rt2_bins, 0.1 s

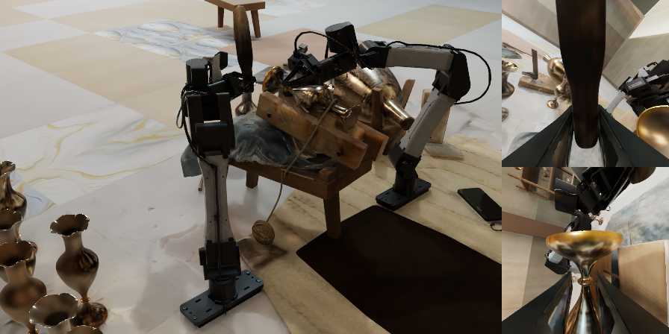R 182 -19 388, 31 91 -28, 23 -36 -91, 35. L 348 -24 358, -5 -100 4, -84 7 54, 33. Camera -745 899 851, 67 -57 -47, -65 -76 0

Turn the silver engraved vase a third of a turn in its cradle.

0 128 128 128 128 128 128 161 128 128 128 128 128 128 255
